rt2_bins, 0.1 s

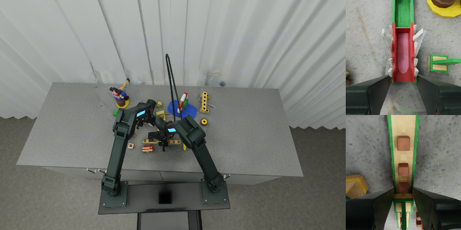R 296 21 16, -1 24 -97, -100 6 2, 31. L 464 187 17, 18 47 -87, 94 -35 0, 42. Camera -93 -45 1137, 46 -1 -89, -3 -100 -1

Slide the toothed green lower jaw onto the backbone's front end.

0 129 123 141 127 130 124 208 128 128 128 128 128 128 178
